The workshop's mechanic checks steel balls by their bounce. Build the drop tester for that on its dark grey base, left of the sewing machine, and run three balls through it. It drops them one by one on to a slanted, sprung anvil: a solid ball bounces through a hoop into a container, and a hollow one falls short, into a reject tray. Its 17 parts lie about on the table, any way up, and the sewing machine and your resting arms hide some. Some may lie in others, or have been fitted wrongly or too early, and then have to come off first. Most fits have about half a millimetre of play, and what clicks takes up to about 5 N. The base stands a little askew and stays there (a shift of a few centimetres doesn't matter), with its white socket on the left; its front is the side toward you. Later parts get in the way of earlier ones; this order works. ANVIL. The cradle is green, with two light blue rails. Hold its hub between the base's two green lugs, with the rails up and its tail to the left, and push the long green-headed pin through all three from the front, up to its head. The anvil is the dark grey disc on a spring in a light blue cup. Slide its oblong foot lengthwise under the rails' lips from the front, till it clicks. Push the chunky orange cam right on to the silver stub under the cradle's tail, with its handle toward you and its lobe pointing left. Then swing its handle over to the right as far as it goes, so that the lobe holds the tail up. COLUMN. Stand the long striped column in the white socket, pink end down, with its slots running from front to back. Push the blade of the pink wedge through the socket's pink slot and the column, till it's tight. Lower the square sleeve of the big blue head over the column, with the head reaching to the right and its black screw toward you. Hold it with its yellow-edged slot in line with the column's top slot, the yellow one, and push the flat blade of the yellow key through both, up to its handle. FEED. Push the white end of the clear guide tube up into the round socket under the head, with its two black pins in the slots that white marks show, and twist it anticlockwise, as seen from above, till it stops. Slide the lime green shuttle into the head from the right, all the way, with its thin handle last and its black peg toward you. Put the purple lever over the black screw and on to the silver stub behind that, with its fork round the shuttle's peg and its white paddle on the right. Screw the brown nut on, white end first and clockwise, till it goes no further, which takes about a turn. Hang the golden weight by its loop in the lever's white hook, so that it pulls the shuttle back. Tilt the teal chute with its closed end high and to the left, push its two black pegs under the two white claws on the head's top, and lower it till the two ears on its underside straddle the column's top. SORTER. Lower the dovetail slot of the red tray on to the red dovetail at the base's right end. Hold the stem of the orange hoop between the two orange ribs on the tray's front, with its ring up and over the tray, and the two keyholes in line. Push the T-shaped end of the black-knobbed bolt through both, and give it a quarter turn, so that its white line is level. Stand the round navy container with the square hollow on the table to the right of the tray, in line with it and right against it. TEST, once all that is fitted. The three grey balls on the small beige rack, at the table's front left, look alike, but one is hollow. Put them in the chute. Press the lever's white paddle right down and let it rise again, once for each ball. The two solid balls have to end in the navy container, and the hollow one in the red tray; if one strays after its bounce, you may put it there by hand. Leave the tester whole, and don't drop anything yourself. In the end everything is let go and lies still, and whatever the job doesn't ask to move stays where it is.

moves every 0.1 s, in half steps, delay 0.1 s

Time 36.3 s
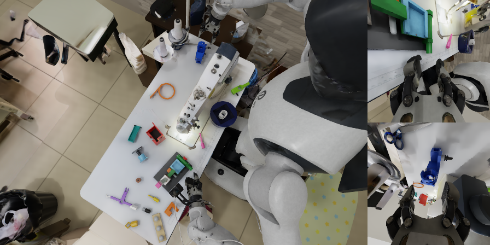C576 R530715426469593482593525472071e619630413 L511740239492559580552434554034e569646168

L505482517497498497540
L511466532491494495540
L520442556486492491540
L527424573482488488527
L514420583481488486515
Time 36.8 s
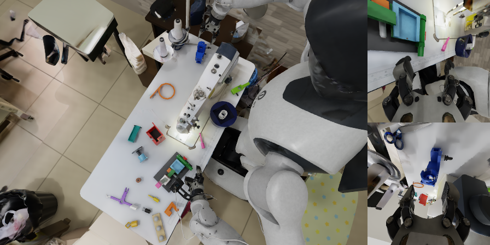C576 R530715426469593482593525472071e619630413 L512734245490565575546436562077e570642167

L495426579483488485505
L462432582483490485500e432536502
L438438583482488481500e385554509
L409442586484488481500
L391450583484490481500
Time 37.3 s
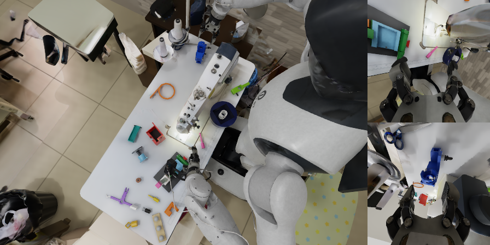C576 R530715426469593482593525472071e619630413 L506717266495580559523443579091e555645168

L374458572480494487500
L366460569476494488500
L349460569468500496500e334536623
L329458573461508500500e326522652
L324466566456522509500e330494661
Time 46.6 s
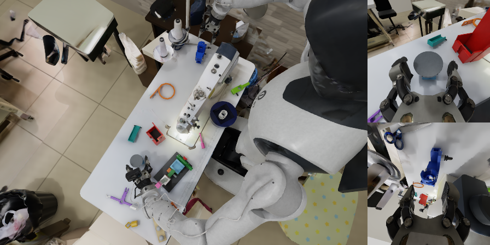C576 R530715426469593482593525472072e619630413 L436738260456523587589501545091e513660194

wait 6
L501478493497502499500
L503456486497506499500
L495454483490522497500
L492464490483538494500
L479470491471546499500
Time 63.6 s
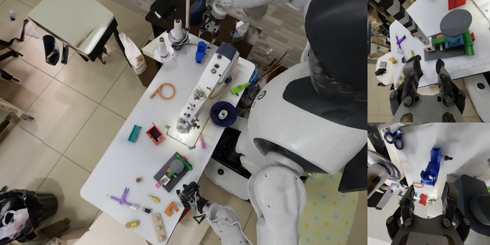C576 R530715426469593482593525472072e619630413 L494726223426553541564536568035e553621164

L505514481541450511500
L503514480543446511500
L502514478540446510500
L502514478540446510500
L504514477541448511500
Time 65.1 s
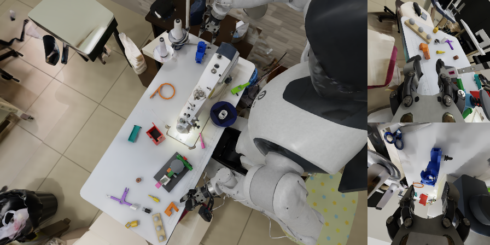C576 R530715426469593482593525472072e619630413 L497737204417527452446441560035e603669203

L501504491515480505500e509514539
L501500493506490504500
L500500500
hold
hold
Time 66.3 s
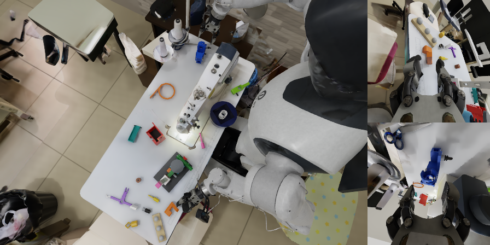C576 R530715426469593482593525472072e619630413 L492741200422530445441435548035e601674209

L474510484
L486506491
L494502496
hold
hold
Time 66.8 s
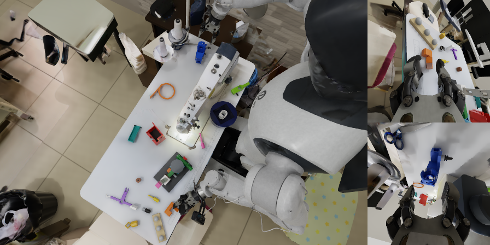C576 R530715426469593482593525472072e619630413 L488743198422530445441435548035e598676208

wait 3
L500500500500500500466
L500500500500500500466
L500500500500500500478
L500500500500500500487
L500500500500500500487
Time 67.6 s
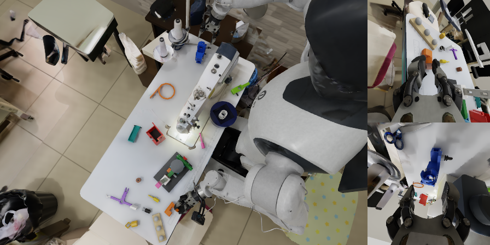C576 R530715426469593482593525472072e619630413 L488743198422530445441435548014e598676208

L500500500500500500487
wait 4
L500476500
L500454500
L501452502498514501490
L502462506496526501490
L506480509493542503490
L506492515493552503490
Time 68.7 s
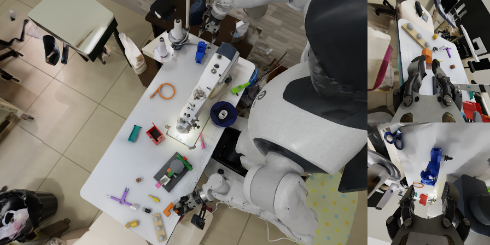C576 R530715426469593482593525472072e619630413 L487734199415528456449434556014e600669201

L515502516490558502490
L518504519491562504490
L519506516493564503490
L519506514492564501490e464452443
L516504513493564499490e456458449
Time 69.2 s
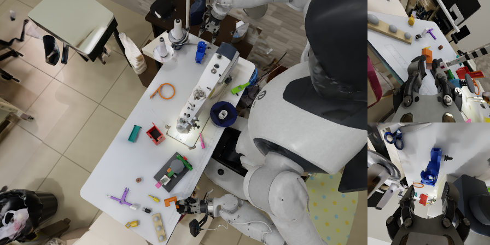C576 R530715426469593482593525472072e619630413 L489733206403522506491436576014e594655182

L513504510497564497490
L512504513498564494490
L514506514497564493490
L516508524496562491490
L517512532496560491490
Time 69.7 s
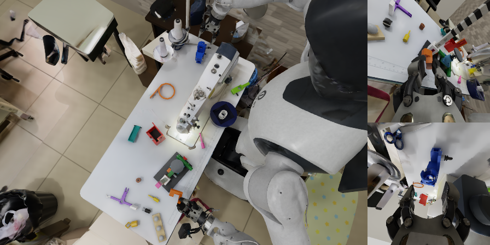C576 R530715426469593482593525472072e619630413 L493733211423525559532436570014e579647171

L516510539499550492490
L512512536500540494490
L504512531500524496490
L491514525499512498490e456506498
L493508516e469500497
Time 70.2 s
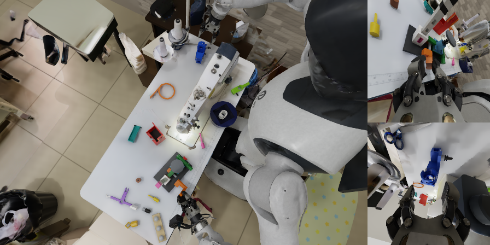C576 R530715426469593482593525472072e619630413 L496736219449529581551434556014e565646168

L500504504
hold
hold
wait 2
L500504506
L498506512
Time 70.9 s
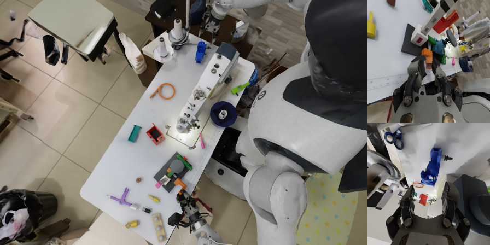C576 R530715426469593482593525472072e619630413 L496737220451530582552434555014e561646168

L499506509
L500504504e484496498
Le484494498
hold
hold
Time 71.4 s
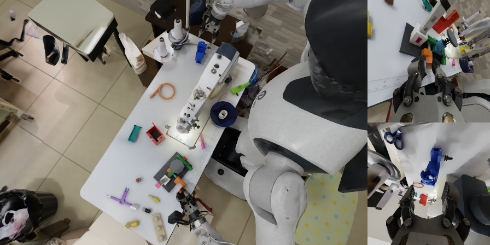C576 R530715426469593482593525472072e619630413 L495738222451529582552434555014e559646168

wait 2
L498500501
L496500501501500497490
L495500504
L496500506
L496502506e473494498
L494502507e469492497
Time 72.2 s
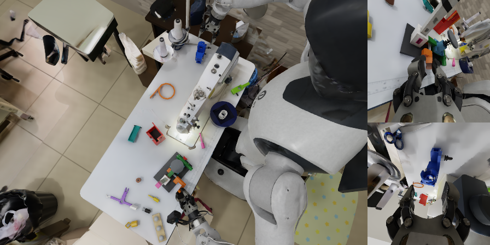C576 R530715426469593482593525472072e619630413 L494738222451529582551433555014e558646168

L495502509
L492500507501500497490
L490500508
L500500500
L500500500
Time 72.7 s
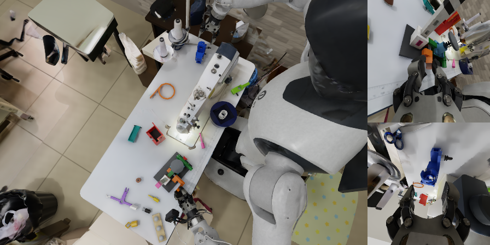C576 R530715426469593482593525472072e619630413 L493738224451530582550433554014e554645167

hold
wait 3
L495500504
L490500508
L488500509
L488498509
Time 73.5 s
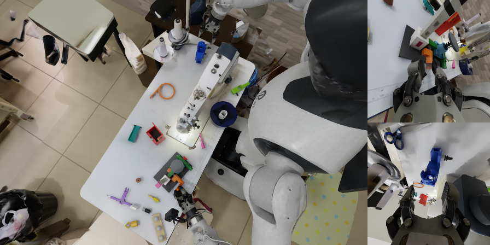C576 R530715426469593482593525472072e619630413 L492738225451530582550432554014e553646168

L490498508
L488500509e481496501
L488500509e479498502
L489498511
L488498509
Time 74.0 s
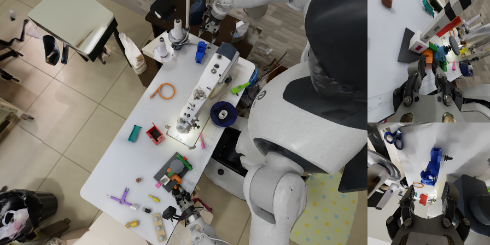C576 R530715426469593482593525472072e619630413 L489738227451530582550432554014e551646168

L488500509
L488500509502500499490
L488498509
L488498509
L487498510
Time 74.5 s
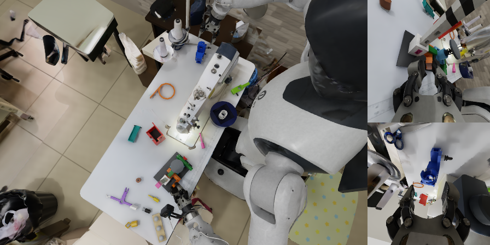C576 R530715426469593482593525472072e619630413 L487738229451529582549432554014e549646168

L488498509
L500500500
L500500500
hold
hold
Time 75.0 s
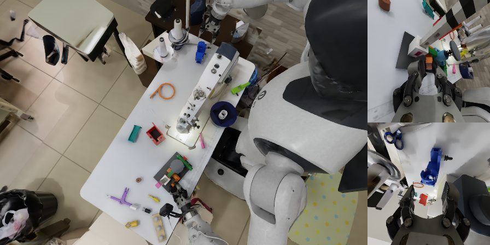C576 R530715426469593482593525472072e619630413 L486738230452529582550432554014e549647168

L496500501502498499490
L493498503503496501490
L493498503
L494498500
L494498500
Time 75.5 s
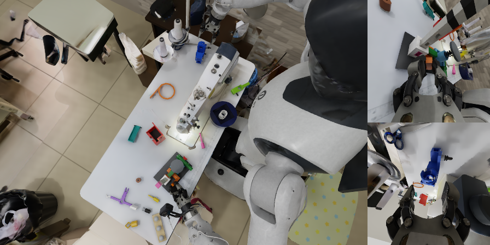C576 R530715426469593482593525472072e619630413 L486738230451529582549431554014e549647169

L500500500
hold
hold
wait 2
L501498502494500507490
L501496504486500514490
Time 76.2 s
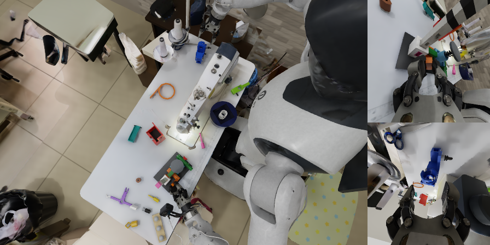C576 R530715426469593482593525472072e619630413 L486738230450528582550432554014e550647168

L505494507476500520490
L508492510470500527490
L509492512466502529490
L509492512468502528490
L511494511468502528490e526488494
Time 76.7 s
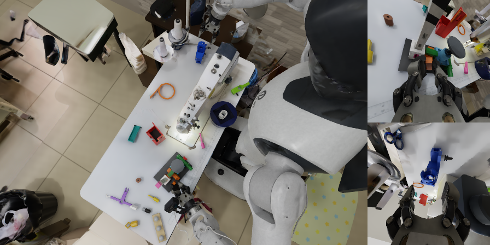C576 R530715426469593482593525472072e619630413 L487737232444534575560455566014e552642167

L512496513468500528490e531494496
L512496513468500528490
L512498513468500528490
L512500513468500528490
L510500513470500527490
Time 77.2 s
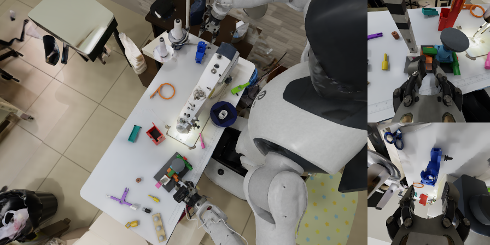C576 R530715426469593482593525472072e619630413 L490735235433538564568497573014e558641166

L510502513470500527490
L512504513470498527490e526522507
L509504512470498527490e527526509
L509506512470498527490
L509508512470498527490
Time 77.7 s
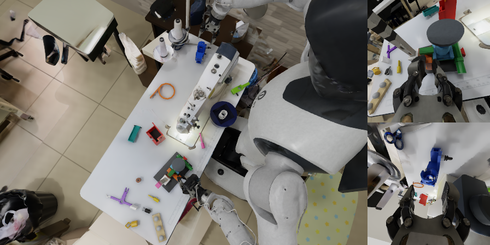C576 R530715426469593482593525472072e619630413 L492736238424536553564536568014e563646168

L509508512470498527490
L508510510470500527490
L508510510470500527490e543542526
L508512510471500529490e560546532
L507512506471498529490
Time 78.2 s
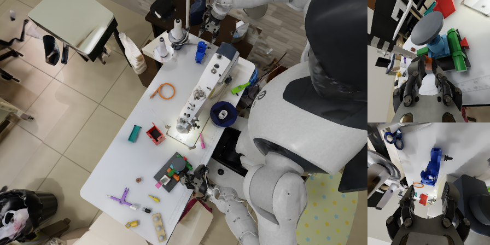C576 R530715426469593482593525472072e619630413 L495738240415529544551569552014e569654172

L505514507471498529490
L505514507470498527490e561546549
L502512506477498522490e568538550
L502508499483498516490
L499504498492498507490
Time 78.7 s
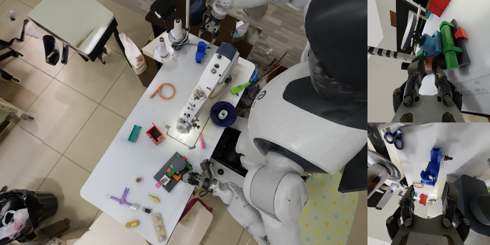C576 R530715426469593482593525472072e619630413 L496741241410519538533588533014e581664181

Le515506511
Le512504508
hold
hold
hold
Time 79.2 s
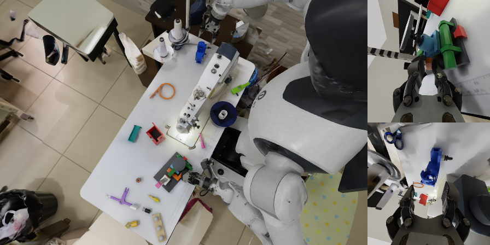C576 R530715426469593482593525472072e619630413 L496741242409517537530590531014e584666184

L499500498498500501514
L499500498498500501508
L500500500500500500505
L503502503
hold
hold
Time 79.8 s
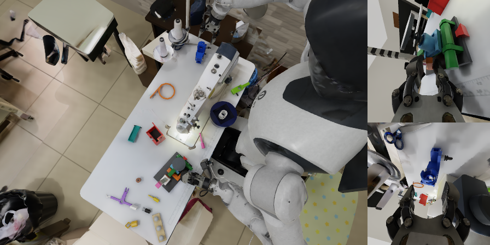C576 R530715426469593482593525472072e619630413 L496741241409517537529591530021e584665184

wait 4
L520498490500500500517
L541494479500500500517
L550492474510496492511e548468502
L543488474518494486500e553464504
L518482475529488480500
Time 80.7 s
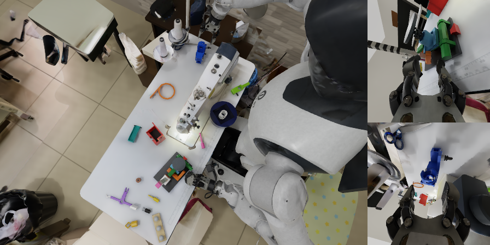C576 R530715426469593482593525472072e619630413 L503740238409518537532588535037e589662184

L500480485535486473500
L490472496544484470500e522464491
L487470494549482465500e528462495
L483466490550478465500
L483466494550480465500
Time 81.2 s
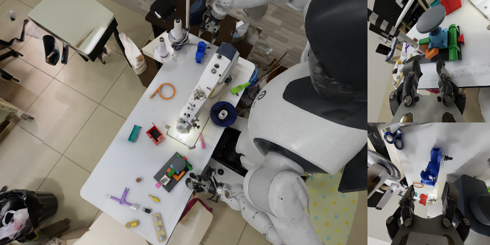C576 R530715426469593482593525472072e619630413 L503736235411532532545556570037e595653182

L483468496550482465500
L484468493551482467500
L484468493549482467500
L484470493549482465500
L484470493550482465500
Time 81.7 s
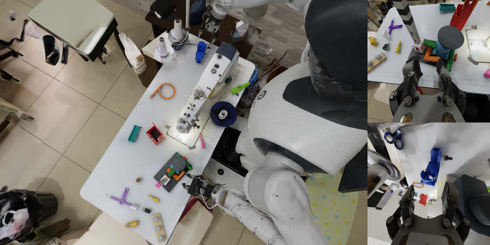C576 R530715426469593482593525472072e619630413 L500730234418545535540501592037e597644179

L486468491551482467500
L486470491549482467500
L485470489549482465500
L486470491550482465500
L485470489549482467500
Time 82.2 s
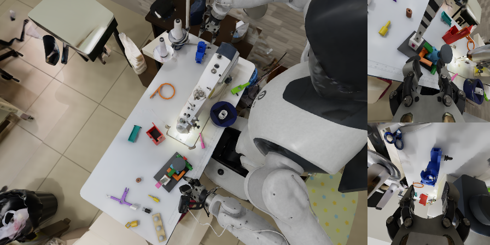C576 R530715426469593482593525472072e619630413 L497723233427552545514447584037e597639177

L485472489549482467500
L484474487549482467500
L481474486549482465500
L480474487549480465500
L478474487549478467500
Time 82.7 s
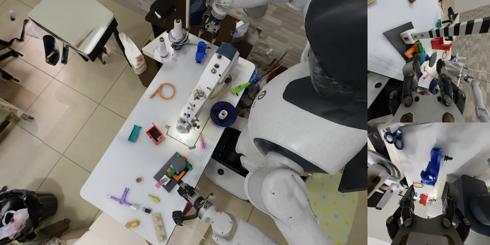C576 R530715426469593482593525472072e619630413 L493715231434549557478415548037e596637176

L478474487549478467500e480500489
L478476489549478467500e480500489
L483480490549480465500
L484482493551480467500
L483480494551478467500
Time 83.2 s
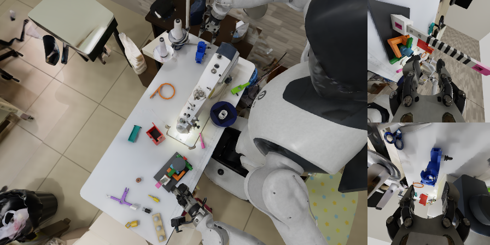C576 R530715426469593482593525472072e619630413 L489709229436541565445416499037e593638174

L484482493551478467500
L487480494552478468500
L489482494552478468500
L490484496551478467500
L490484496551478467500e501508504
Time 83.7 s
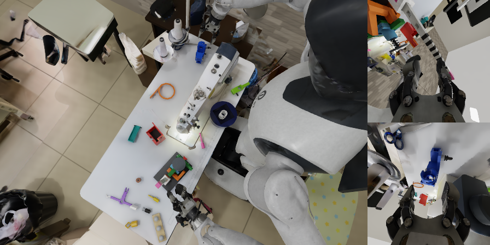C576 R530715426469593482593525472072e619630413 L485704227433529568429449452037e593643176

L488484496551478467500e501506504
L492488497546480471500
L493488499540482475500
L496492500527488483500
L496492501519494488500
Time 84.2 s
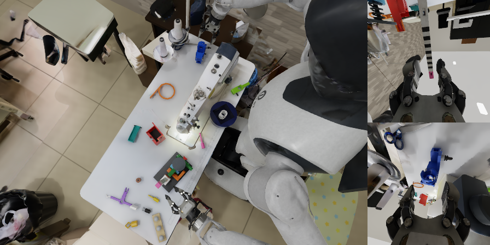C576 R530715426469593482593525472072e619630413 L483701225427520565432491427037e594645177

L499494503509498494500
L499496503
hold
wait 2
L485502517503500501500
L471508531
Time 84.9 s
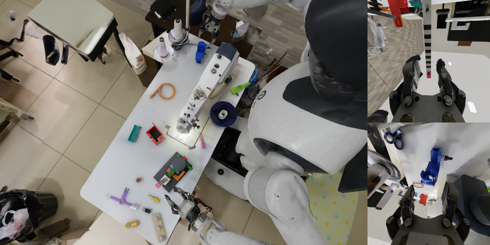C576 R530715426469593482593525472072e619630413 L482700225426519565434500425037e594646178

L467510537
L468510534
L473508528
L475504523
L486502512
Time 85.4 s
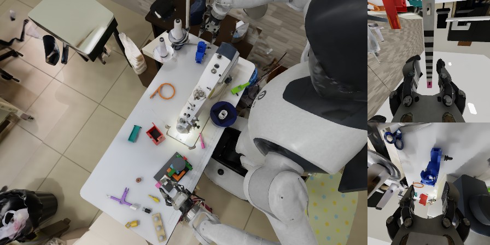C576 R530715426469593482593525472072e619630413 L475703233426518565434500425037e589652178

L496500506
hold
hold
L500502500501500502463
L500502500501500502463
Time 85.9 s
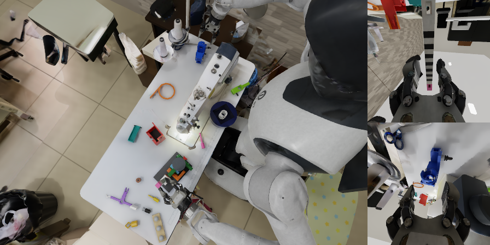C576 R530715426469593482593525472072e619630413 L474703234426518565434500425037e588653178

L498500501500500500476
L500500500500500500482
L501500502500500500482
L501500502500500500482
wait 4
L500494500
L500488500
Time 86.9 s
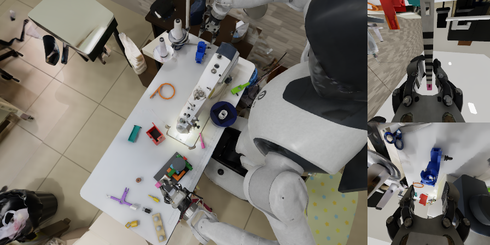C576 R530715426469593482593525472072e619630413 L473703234426517565434500424019e588654178

L500484500
L500482500
L500484500
L500484500
L500482500
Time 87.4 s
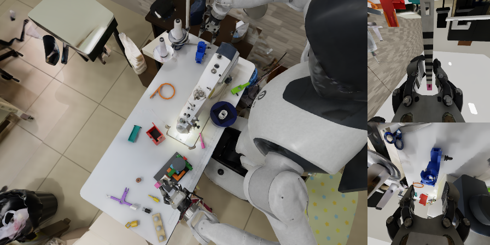C576 R530715426469593482593525472072e619630413 L473700234426518564434500424019e588652177

L500482500
L500482500
L500484500
L500484500
L500482500
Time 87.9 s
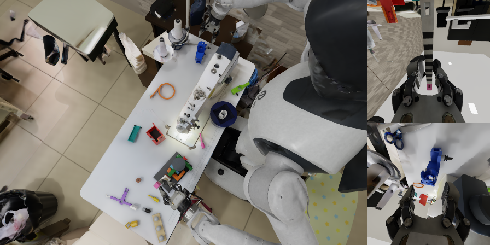C576 R530715426469593482593525472072e619630413 L473697234426518564435500424019e589651177

L500480500
L500482500
L500484500
L500484500
L500482500
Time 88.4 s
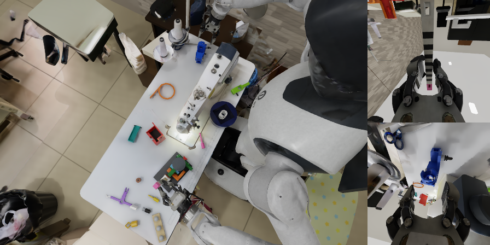C576 R530715426469593482593525472072e619630413 L473693234426518564435500424019e590649177

L500482500
L500482500
L499486498
L499490498
L499496496
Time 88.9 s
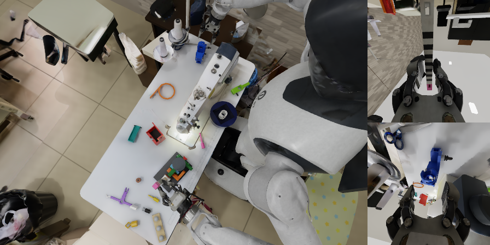C576 R530715426469593482593525472072e619630413 L473690234426518565434500425019e591648176

L499498496
L499498496
L499498496
L499498496
hold
hold
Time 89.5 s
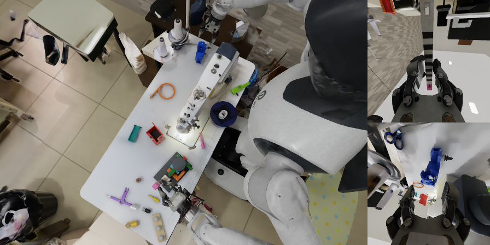C576 R530715426469593482593525472072e619630413 L473689234426518565434500425019e591647176

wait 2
L503482492497500503490
L507464486494500507490
L506470489484500515490
L504484494474502521490
L502494499463500530490
L500498500455500538490
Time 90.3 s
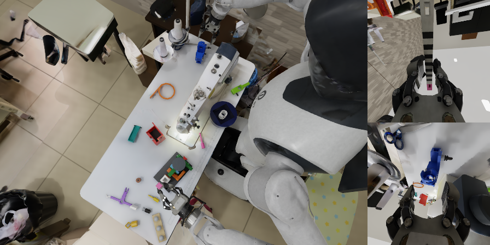C576 R530715426469593482593525472072e619630413 L474685232424518563435485426019e594645177

L501500504454502540490e503488497
L500500504452502541490e497484493
L503504507451502539490
L503502507451502539490
L500504504452502541490
